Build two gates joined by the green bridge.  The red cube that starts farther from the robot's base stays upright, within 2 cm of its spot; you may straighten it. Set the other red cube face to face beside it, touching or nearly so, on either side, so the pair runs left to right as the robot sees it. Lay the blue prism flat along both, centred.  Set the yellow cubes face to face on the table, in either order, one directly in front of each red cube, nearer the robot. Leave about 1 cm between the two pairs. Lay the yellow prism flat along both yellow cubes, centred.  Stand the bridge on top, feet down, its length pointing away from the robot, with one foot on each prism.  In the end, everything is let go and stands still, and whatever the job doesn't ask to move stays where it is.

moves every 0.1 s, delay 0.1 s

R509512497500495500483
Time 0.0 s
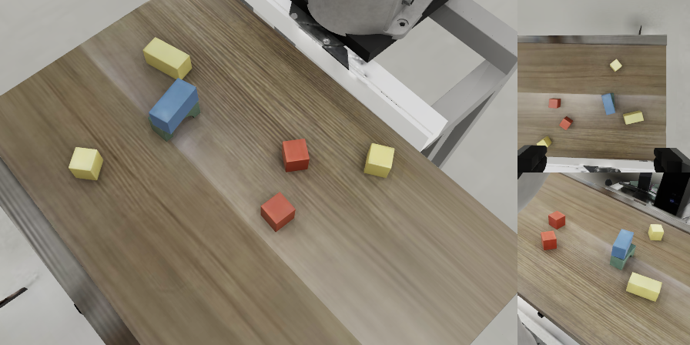C563 R473561333501600499433501574079e560479410

R518523495501490501483
R518523495500490501500
R524531494500487501500
R526535494500485501495
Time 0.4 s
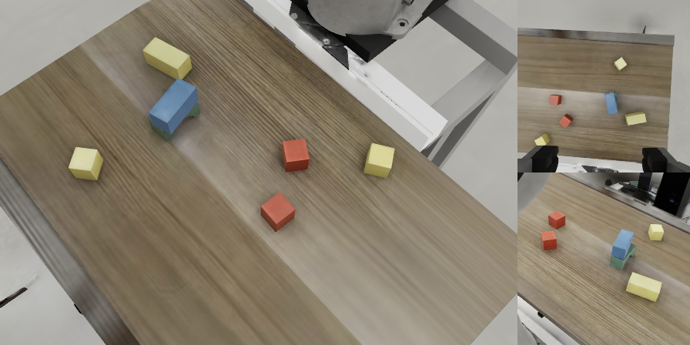C563 R476565332501600500429500570062e559479411

R530540493499483500495
R532544493500482500500
R533546493500481499500
R533547492500481499500
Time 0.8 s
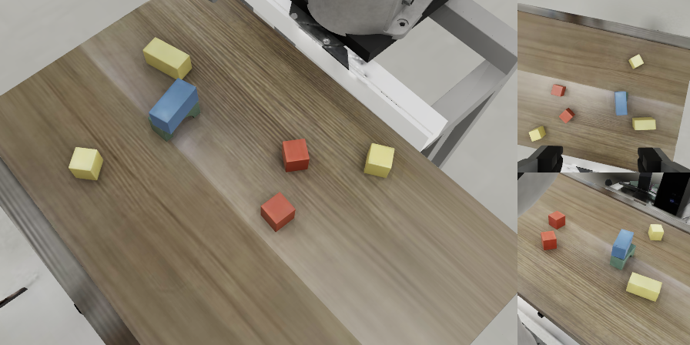C563 R483575330500600501419499558055e558478412

R532548492502481496500
R531548492505482495500
R527544492506483494500
R525545491506483494500
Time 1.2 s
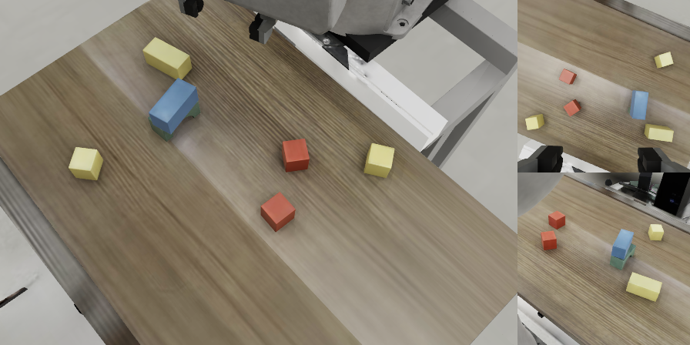C563 R492586328501600504409500542055e553476410

R525547491506483494500
R525548491505483494500
R526551492505483495500
R526552492504483495500
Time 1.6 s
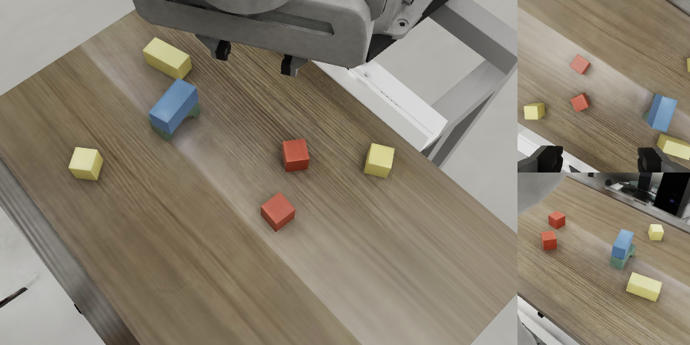C563 R498597326504600509404501527055e544473400

R525552493503483496500
R523551494501483496500
R519548495500485497500
R516542497499487498500
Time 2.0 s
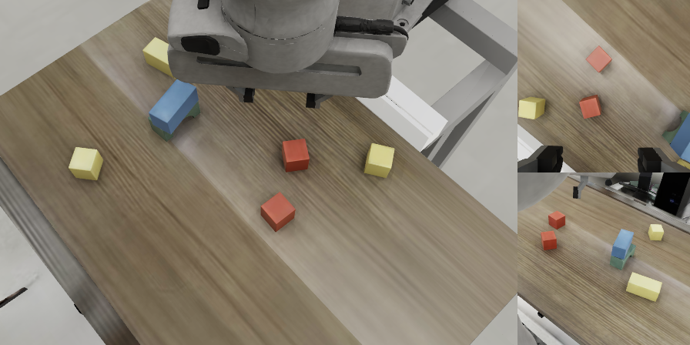C563 R504610324504599511401503511055e536471387

R512531498500491498500
R510527499498492499500
R508523499496493500500
R507522499495493501500
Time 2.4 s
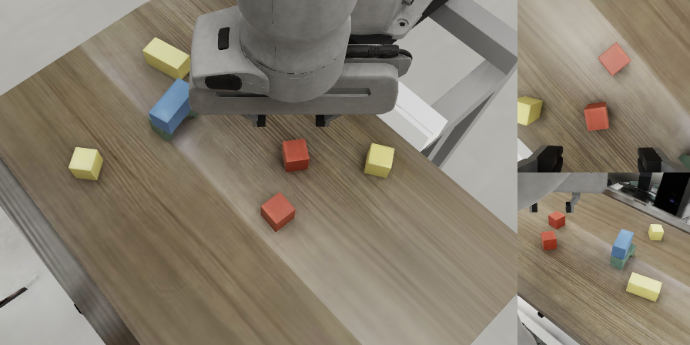C563 R507618323504599510400504502055e530472375

R507521501495494501500
R507517502497495501500
R506516503497495501500
R505515502497495501500
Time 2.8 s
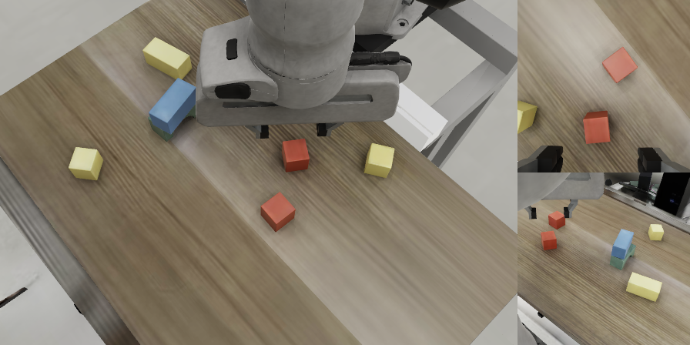C563 R508622322502600505400502497055e527473370

R504515503496496501500
R503516504497497501500
R503514504
R505511504
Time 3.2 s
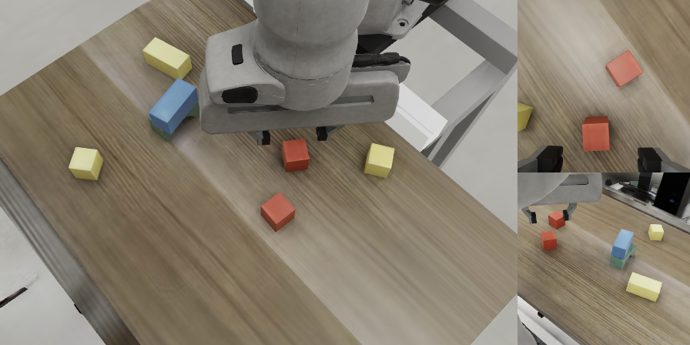C563 R508624322500600501400500492055e525474366

R505508503
R504506502
R503505502
R503505502
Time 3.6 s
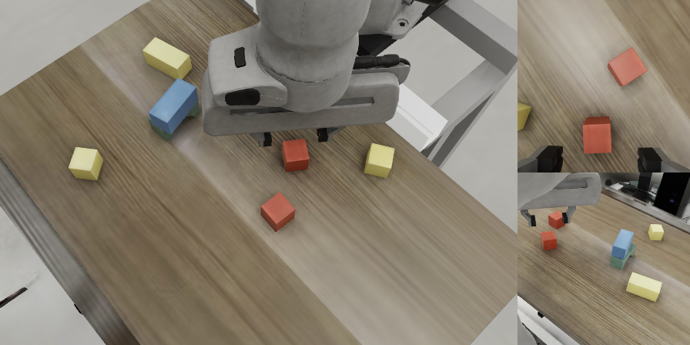C563 R508625322500600500400500491055e524475364

R503505502
R502504502
R501502502
hold
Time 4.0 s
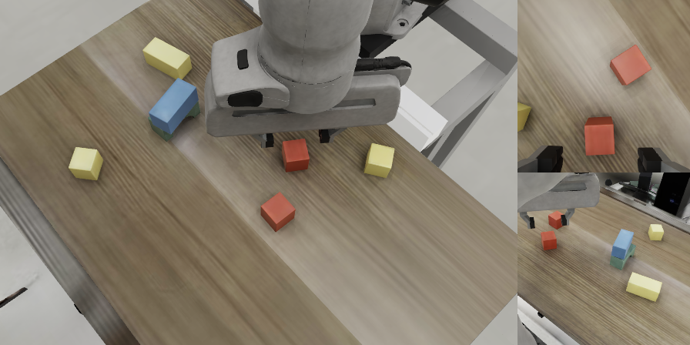C563 R509626322500600501400500492055e523476362

hold
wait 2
R500508498499498500500
R500515497499497500500
R500521497500496499500
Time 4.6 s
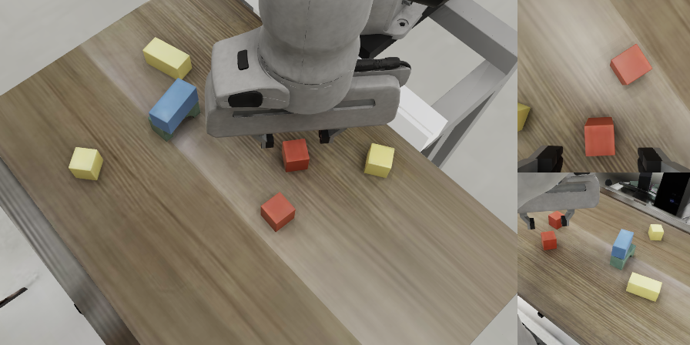C563 R509627322500600500400500492055e523476361

R499519498501497499500
R498519497501497499500
R496517496
R496516496
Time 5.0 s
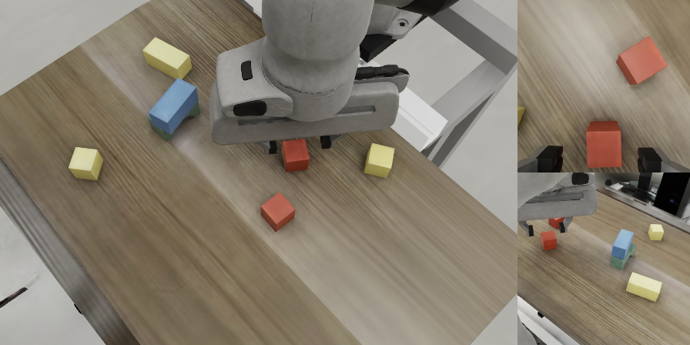C563 R510631323501600500401501490055e521479354

R496515496
R496514496
R496514497501497501500
R497513498501497501500
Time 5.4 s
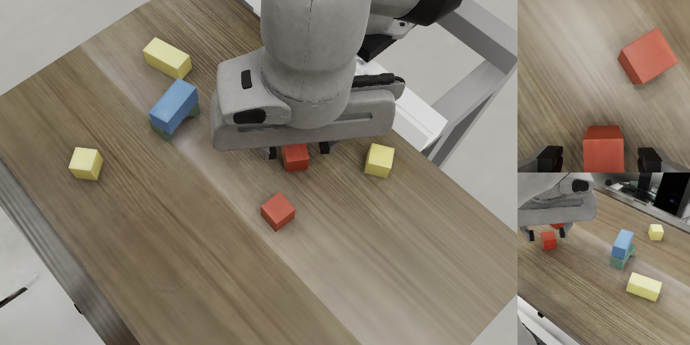C563 R510634323501600500401501490055e519482349

R497511498501497501500
R497508498
R496505497
R496503497
